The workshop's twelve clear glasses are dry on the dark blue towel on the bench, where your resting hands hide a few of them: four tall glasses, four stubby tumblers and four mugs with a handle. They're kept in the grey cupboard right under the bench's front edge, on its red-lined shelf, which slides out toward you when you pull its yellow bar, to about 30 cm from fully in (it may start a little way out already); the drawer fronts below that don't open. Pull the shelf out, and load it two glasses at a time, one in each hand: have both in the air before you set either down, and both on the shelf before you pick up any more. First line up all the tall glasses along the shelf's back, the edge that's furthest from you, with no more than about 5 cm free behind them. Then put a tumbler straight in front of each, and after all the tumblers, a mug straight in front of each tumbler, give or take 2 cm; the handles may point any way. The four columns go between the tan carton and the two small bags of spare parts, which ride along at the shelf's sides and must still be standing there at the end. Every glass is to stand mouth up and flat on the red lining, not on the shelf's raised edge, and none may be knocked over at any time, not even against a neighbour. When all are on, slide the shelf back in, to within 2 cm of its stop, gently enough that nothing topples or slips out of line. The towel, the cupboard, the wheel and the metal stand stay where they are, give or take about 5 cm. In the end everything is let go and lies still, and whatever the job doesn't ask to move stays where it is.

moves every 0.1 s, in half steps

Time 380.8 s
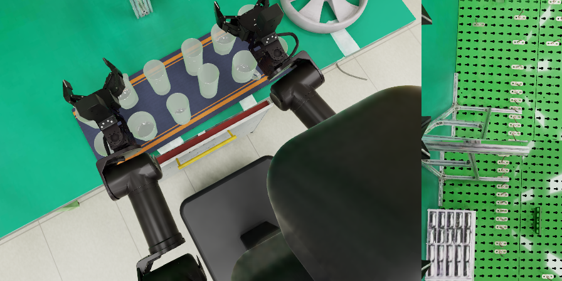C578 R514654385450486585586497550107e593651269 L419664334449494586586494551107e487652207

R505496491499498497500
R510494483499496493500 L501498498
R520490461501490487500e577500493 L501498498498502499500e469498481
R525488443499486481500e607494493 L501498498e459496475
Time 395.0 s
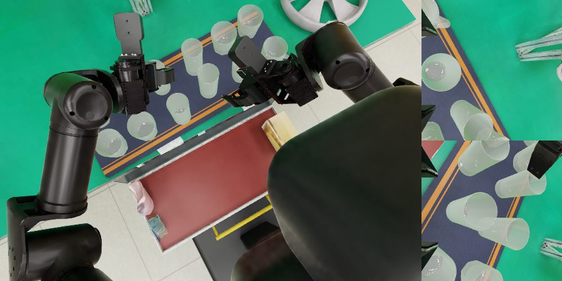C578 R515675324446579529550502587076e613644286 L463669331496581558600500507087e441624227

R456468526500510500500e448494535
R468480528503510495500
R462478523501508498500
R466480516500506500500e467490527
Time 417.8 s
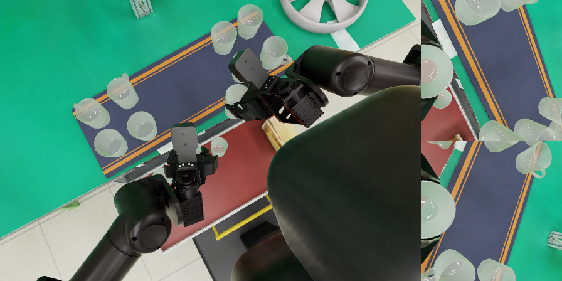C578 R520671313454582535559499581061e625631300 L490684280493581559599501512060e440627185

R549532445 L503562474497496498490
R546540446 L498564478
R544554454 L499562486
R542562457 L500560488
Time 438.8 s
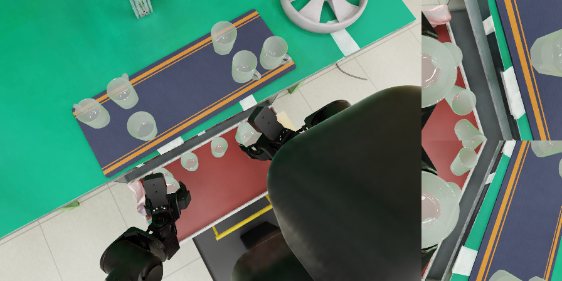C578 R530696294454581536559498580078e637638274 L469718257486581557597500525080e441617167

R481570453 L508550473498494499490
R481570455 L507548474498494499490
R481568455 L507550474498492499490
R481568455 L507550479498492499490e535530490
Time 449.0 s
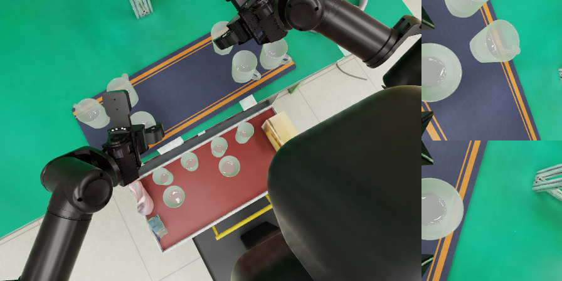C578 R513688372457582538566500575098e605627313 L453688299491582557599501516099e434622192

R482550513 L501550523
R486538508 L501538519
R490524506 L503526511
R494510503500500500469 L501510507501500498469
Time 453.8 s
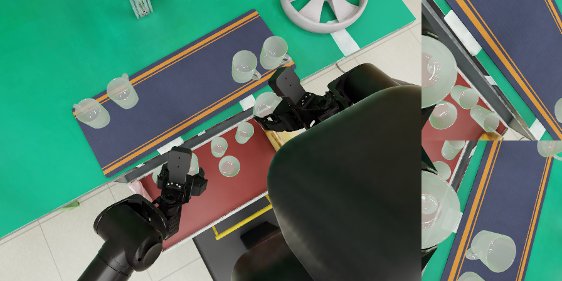C578 R540681309455581538562499578078e645629282 L486702271509581558599501483079e438620176

R518564439494496499490 L527552476497510498490
R517568450 L526554478497510498490
R515572453 L525554480498510499490
R512574458497496498490 L522556480498508499490
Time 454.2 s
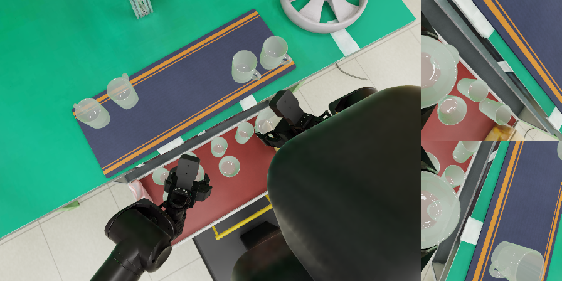C578 R542693302454581537561499579078e648628276 L490712268513581557597501476079e440623176

R508574461 L524556481497510496490
R505574466 L523556483499510497490
R504576468 L519554486498510499490
R505576471 L519556486498510499490
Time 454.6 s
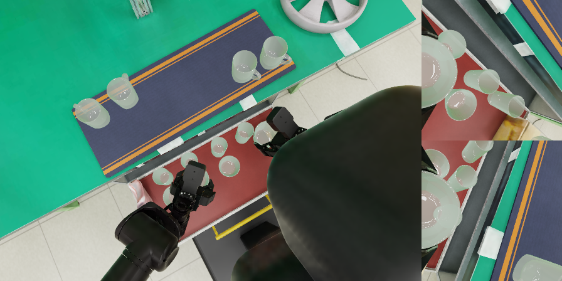C578 R543707297454581536560499580078e647631272 L493723265518581556595500469079e443627177

R505576471496498500490 L517554489498510499490
R504576472 L515556490498506499490
R503576474498496499490 L514556492498506499490e528526504
R501574478 L511558492
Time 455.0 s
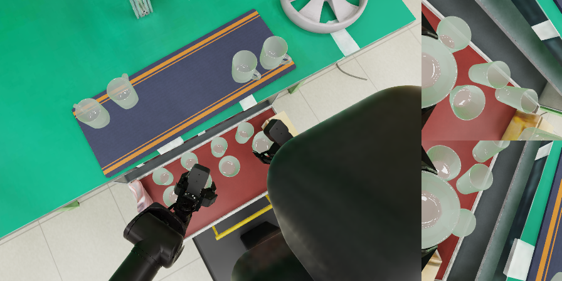C578 R544720294454582535559499581078e645633269 L495732264520581554593501464079e447631178

R499574481 L508558493
R496574486 L506558497
R497576489 L506558497
R494574494 L504556500
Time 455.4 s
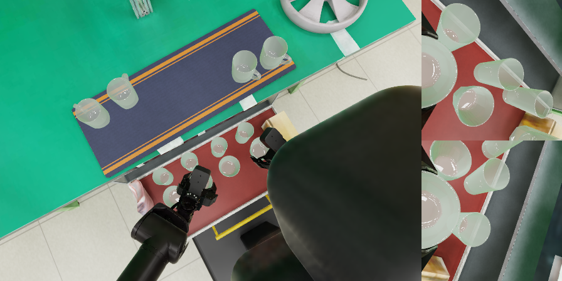C578 R544737292454582534559499581078e639639265 L496744264521582554593500464079e453636181

R495574497 L502556501
R491572500 L501556503
R492566502e455526482 L501552503
R493544501e468518484 L502536501
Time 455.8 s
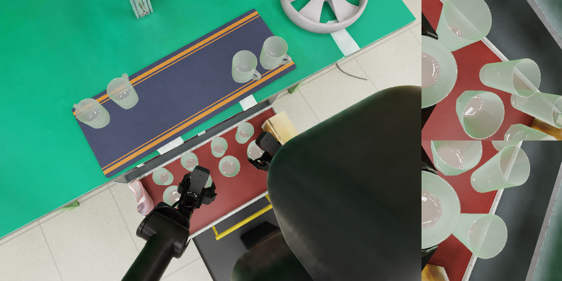C578 R544750292454582534558499581078e631644263 L495754265520582554593500464079e458641184

R495536502 L504528500
R495534502 L504524500
R494532503 L503524499
R494526499 L503520499
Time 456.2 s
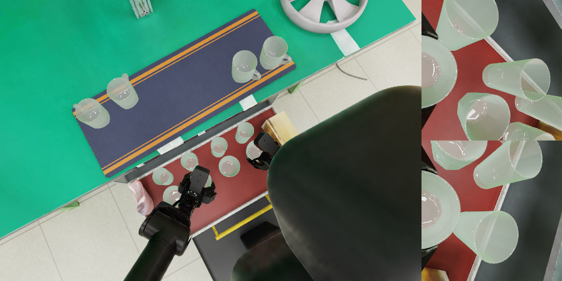C578 R544757294454582534559499581078e626646262 L495759266520582554594500465079e460643186

R492520498 L503516499
R493512496 L505510498
R493510496 L506508497
R496512495 L506510497
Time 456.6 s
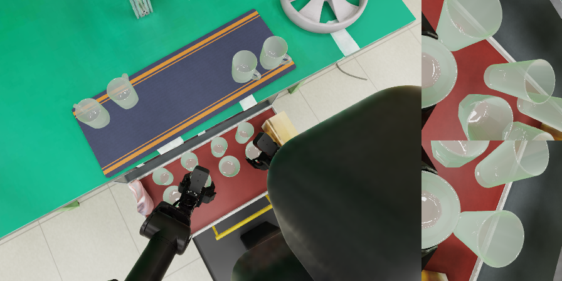C578 R544759294454582534559499581078e624647262 L495760266520582554594500465079e462643188

R496516495 L506510497
R494516494 L505510498
R493512496 L505508498
R493504496 L505504498
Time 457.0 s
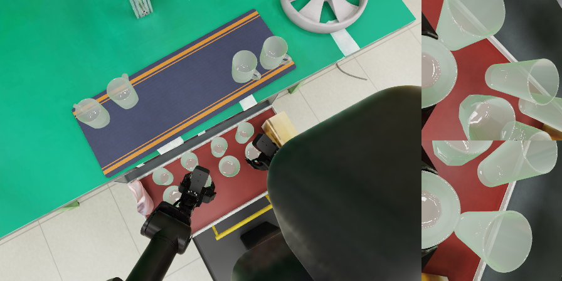C578 R543762294454582534559499581078e622648261 L495762266520582554594500465079e462644188

R495500497 L505502496
R496500495 L505502496
R496500495 L506502497
R496500495 L505502496
R496500495 L504502497
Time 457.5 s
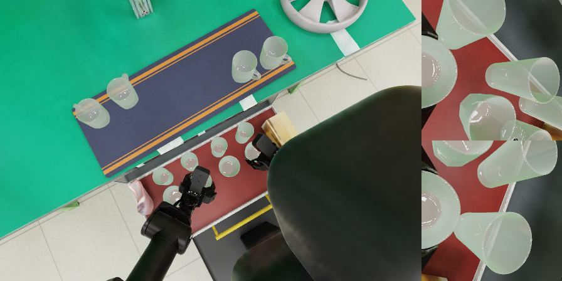C578 R543762293454582534559499581078e622648261 L495762266521582554593500464079e463644188

R497500498
hold
hold
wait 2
R500500500500500500521 L503500499500500500521
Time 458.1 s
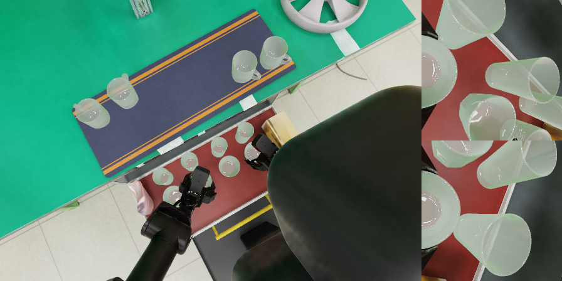C578 R543762293454582534559500581079e621648261 L496762266521582554593500464080e463644188

R500500500500500500521 L501500498500500500521
R501500498500500500517 L501500498500500500517
R501500498500500500506 L498500499500500500505
hold
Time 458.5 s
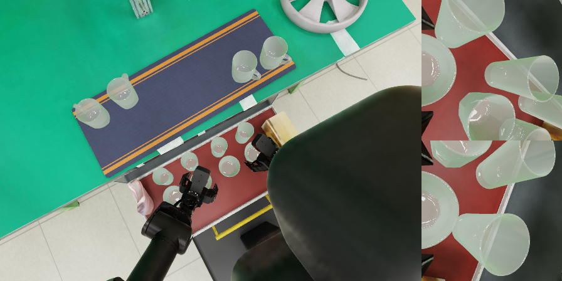C578 R543762293453582534559500581098e622648262 L496762266521582554593500464099e462644188

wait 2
R504492497 L497488496
R505484496 L497474494
R512464495 L492442489
R515446494 L487416486
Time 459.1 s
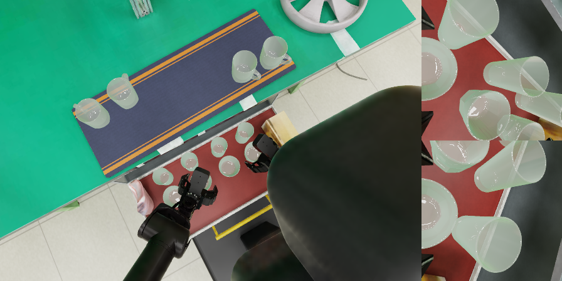C578 R543756292453582534559500581098e626646262 L495754264521582554593499464099e457640184

R519424506 L469396499502492501500
R523412517 L452390508502486501500
R522410535500498500500 L443388516502484501500
R521412544 L437390518502484501500
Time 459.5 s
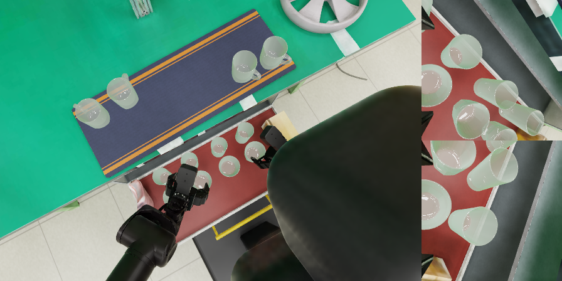C578 R546740295453582532558501581098e638639266 L486733265516582555596499474099e446629177

R523410554503498499500 L438390521502484501500
R521410553 L436392521502484501500
R521410553503498499500 L433394527502484501500
R519410552 L426398530501484503500
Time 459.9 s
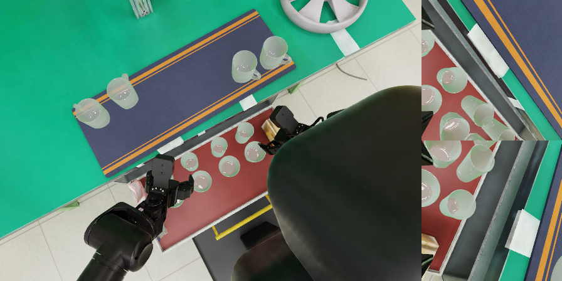C578 R550722304452582532557501582098e647630274 L474712268509582556599499486099e437617174

R520412555503496499500 L420406538501484503500e470452497
R519414556 L416410545503484504500e474458502
R517424560e524458531 L424428542503484502500
R512430561504498500500e517464528 L437446536503488502500
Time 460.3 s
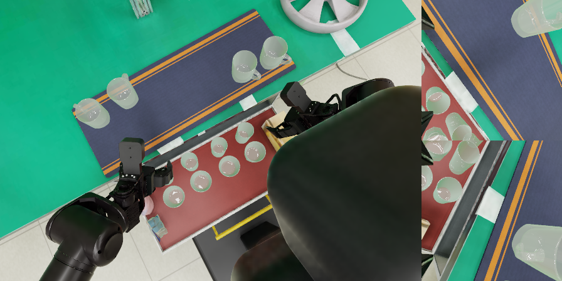C578 R553706314452582531555501583098e653621281 L459697276503582558600499497099e432609174

R509438558 L446462532501492503500
R512444557503498499500 L449468529501492503500
R509446562 L451470530501492503500
R506446567503498499500 L450472527501492503500
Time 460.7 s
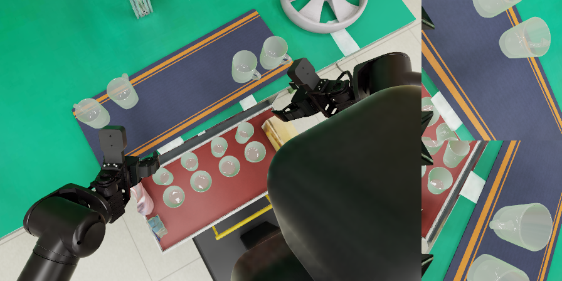C578 R554696324451582530554501584098e655615286 L450691281499582558600499502099e430608177

R503452565 L447472534501490503500
R502456567 L444472540500488500500
R504464564503498499500 L441472545502488501500
R503464565 L435472546502488501500
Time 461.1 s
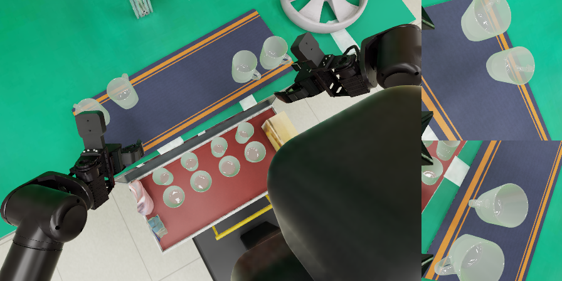C578 R554689334451582529553501585098e654612291 L441687287495582557600500509099e430609180

R502468567 L437476547502488501500
R500470566 L438478550502488501500
R498472565 L441480549503490499500
R495476559502498501500 L447482546503490499500
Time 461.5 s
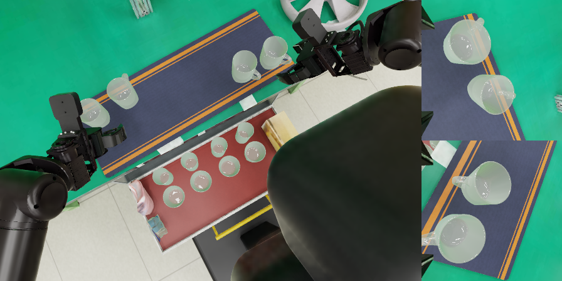C578 R555683346451582529552500585098e651611295 L428683296490582557599500517099e429612187

R496482544 L463486530500494500500
R498488533 L473490524500494500500
R498492529 L471492523
R498494529 L474492522500496500500
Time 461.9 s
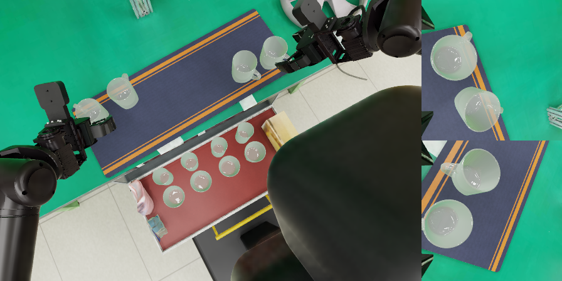C578 R554681353451582530552500586098e649612298 L422682301488582556598500521099e429614192

R498494524 L479492518500496500500
R499494518 L485494515
R500496512 L489498508
R500498512 L492498507500498500500
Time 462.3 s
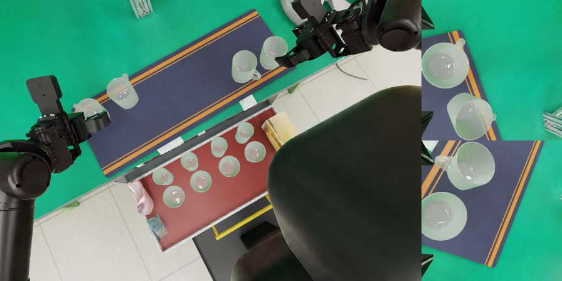C578 R554680356451582530552500586098e648612299 L419681303487582556597500522099e429614195

R501500510 L491498509
R500498512 L490496510500496500500
R500498512 L488496509
R500498509 L492498507
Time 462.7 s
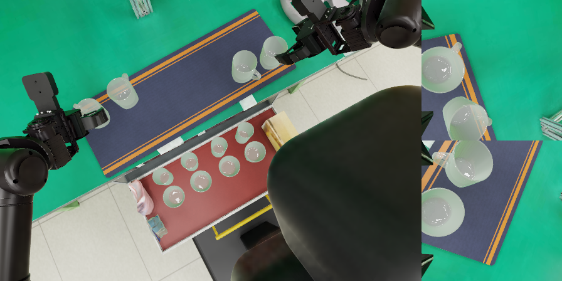C578 R554680358451582530552500586098e647612300 L416680305486581556597500524099e429614196

R500500504 L495498504
hold
hold
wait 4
R498508503 L500508504
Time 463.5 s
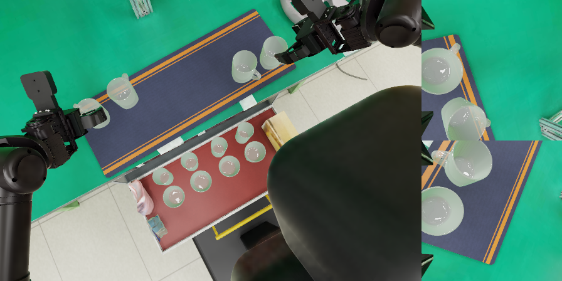C578 R554680358451582530552500586098e647612300 L416680305486581556597500524099e429614197

R495516504 L501516507
R489532508 L498532515
R483542511 L497544521
R479550509 L498550524
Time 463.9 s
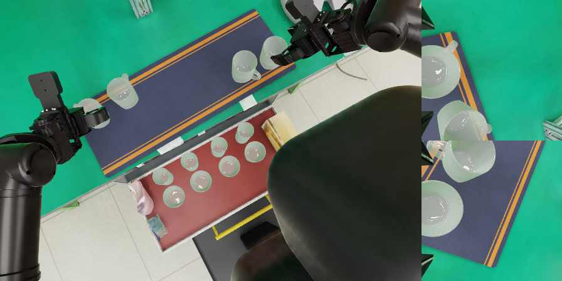C578 R552687360451582530552499586098e644617300 L415687308486582556597500524099e431618200

R476548510 L498550524
R481536505 L497536519
R486524504 L498524512
R493510505500500500463 L496508507500498500463
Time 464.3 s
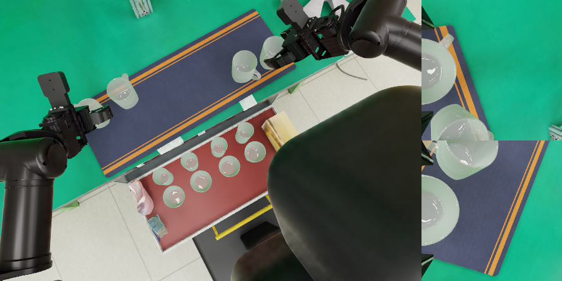C578 R549694361451582530552500586098e640621300 L415694311486582556597500524099e433620204

R496502503500500500463 L498502503500500500463
R499498502502500501470 L499498502500500500472
R500500500500500500488 L500500500500500500490
R500500500500500500489 L500500500500500500490
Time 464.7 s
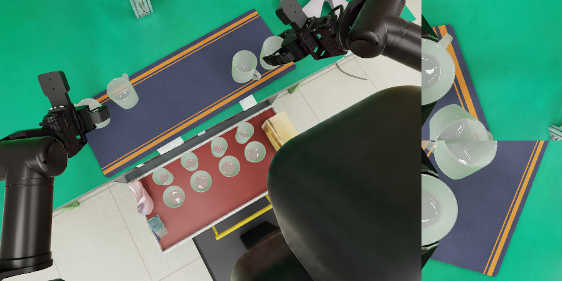C578 R548694361451582530552500586073e639621301 L415694312486582556597500524073e433620205

R500500500500500500489 L500500500502500501490
R500486500 L500490500
R500472500 L500482500
R504436497 L500458496
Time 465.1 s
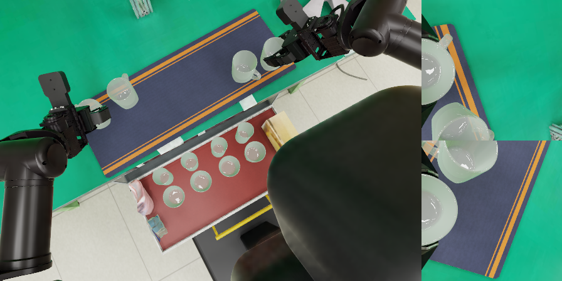C578 R549691360451583528551501586073e640619301 L416693311487582555597500524073e432620204

R507406495 L500438496
R513394489 L499428493
R517398482 L504430489
R514426487 L500448491
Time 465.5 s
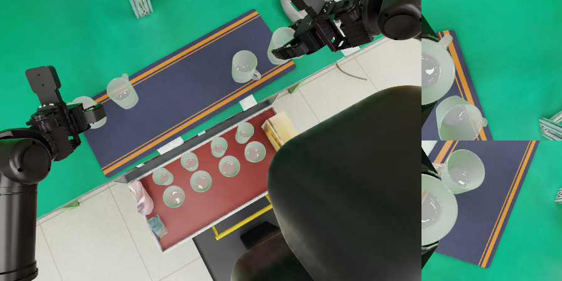C578 R551673356451582529552501586073e645613301 L417681309486582556597500524073e430616201

R510452494 L500464496
R505478498 L499482497
R502490501 L499490502
R501494503 L496496503
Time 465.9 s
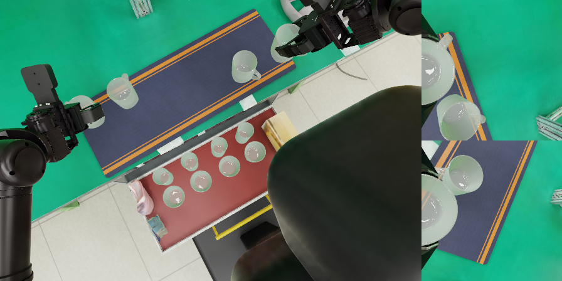C578 R552669355451582529551500586073e647611301 L417678308486582556597500524073e429615200

R500494504 L497496501
R500496504 L497496501
R500496504 L498494503
R500496504 L498494503
R501496503 L498496503
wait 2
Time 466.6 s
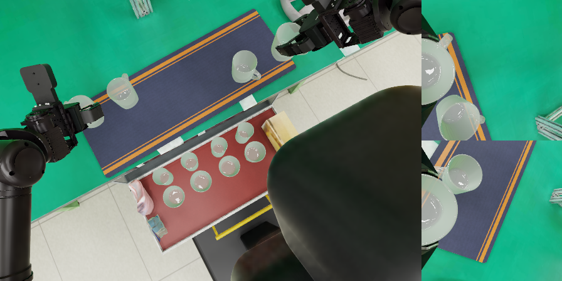C578 R552669355451582530552500586073e647610301 L417678308486582556597500524073e429615200

hold
hold
R499504490 L509500491
R498508483 L520504484
R498516462 L540510469
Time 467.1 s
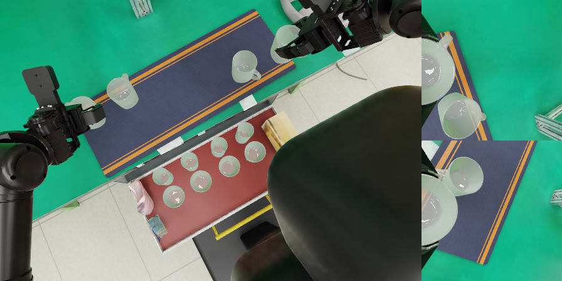C578 R552669353451582530552499586073e648611300 L419678306485581557597500524073e430615197

R500522450 L552514460
R500528438 L558516452
R500530438498502499490 L559518451498502499490
R500530438 L559518451
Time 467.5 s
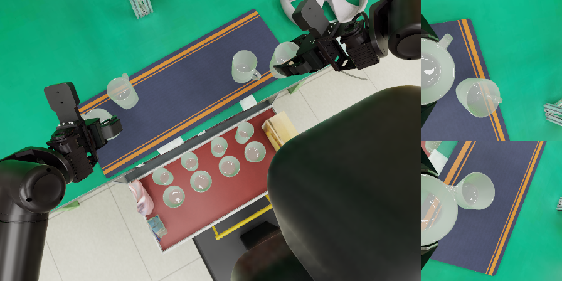C578 R551674343451582531553499585073e651611296 L430679298486581557597500524073e431615189

R500530438 L559518451497504498490
R500532438 L559518451
R502532439 L558518452
R501534436498502499490 L561518452
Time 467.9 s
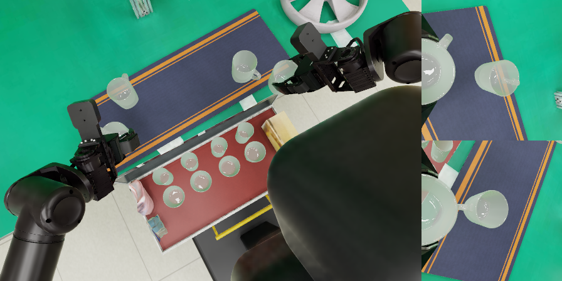C578 R551679332452581532553498584073e653612291 L441682290487581557597500523073e432614182

R502536435 L562518450
R500538434 L562520450498502499490
R501540436 L561522452
R501540436496500500490 L559524451
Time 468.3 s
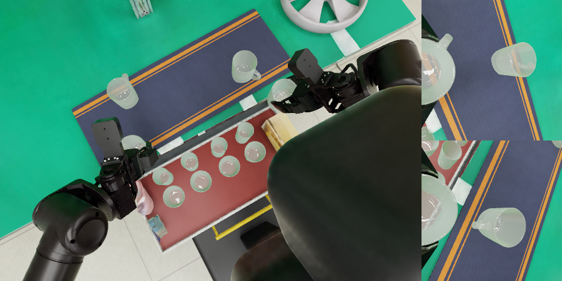C578 R552686322452581533554498584073e655615286 L452684282487581557597500522073e433612175

R501540436 L561526452498504499490
R503540437496502500490 L562530450
R503542437 L562534450e523514471
R502544439 L561536452e527518472
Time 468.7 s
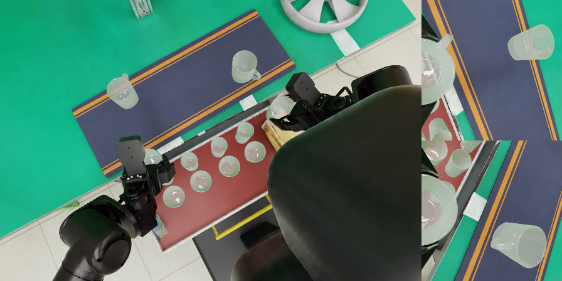C578 R552693312452582533555499584073e656617280 L463689274487581558598501521073e436613170

R502544439 L562536454497502496490
R505546441497502501490 L560538453
R505546441 L560540453
R507548442 L561542456
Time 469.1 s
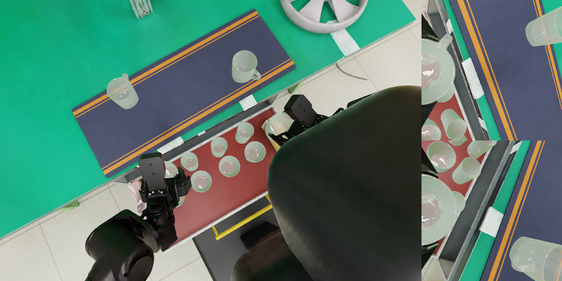C578 R553701302452581534556499583073e656620274 L473696266488581558598501520073e441616166

R506548444 L560544458497502496490
R505550446497502498490 L557548459
R504550443 L554550457
R505550446 L556552458495502497490
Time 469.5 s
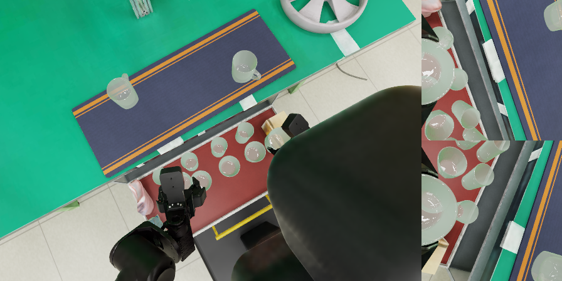C578 R553710294453581534557498582073e655624268 L482704260488581558598501519073e447620162

R507550447 L555554459
R505550446496502500490 L553554463
R505550446 L553554463
R505550446 L552556460497502496490
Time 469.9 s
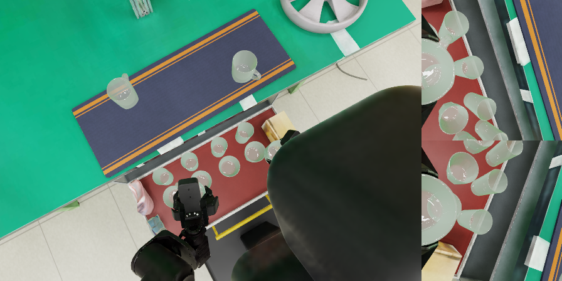C578 R554718287453581535558499582073e653626263 L490713255489581558598501518073e453624160

R505550446 L552556460
R504550447 L552556460
R504550447497502501490 L553554463
R504552452e481520460 L550556464498502499490
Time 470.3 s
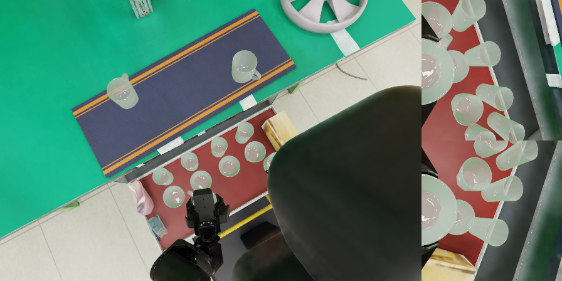C578 R556729278453581535558499581073e650630257 L499724248490581558599500517073e461629158

R504556452 L547558464
R502558460 L543564469
R501560466 L537568475
R496562477 L528570483
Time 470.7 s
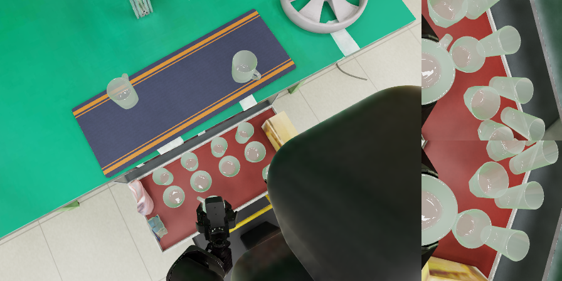C578 R556740271454582534559499581073e645634251 L506736244490581558599500516073e469634159

R494562485 L520572488
R492562493 L512572495
R492556498 L507566499
R493536501 L503544502
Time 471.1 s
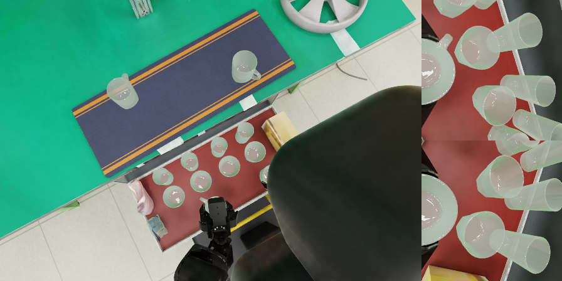C578 R556751271454582534559499581073e638639249 L507749243490581558599500516073e476639163

R493528501 L503534502
R492528498 L503534502
R494528499 L504534500
R493522496 L504526500
